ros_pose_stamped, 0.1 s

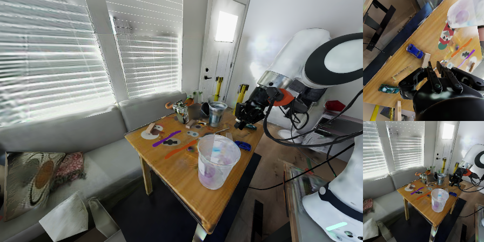R 408 36 97, 28 26 -92, 74 56 39, 21. Camera 392 505 371, 47 -70 -54, -83 -56 1
pose: {position: {x: 0.4079, y: 0.0361, z: 0.0968}, orientation: {x: 0.434, y: 0.879, z: 0.185, w: 0.070}}
gripper: {position: 0.0215}

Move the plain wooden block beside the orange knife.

pose: {position: {x: 0.4243, y: 0.0215, z: 0.0719}, orientation: {x: 0.504, y: 0.859, z: 0.085, w: 0.031}}
gripper: {position: 0.0466}
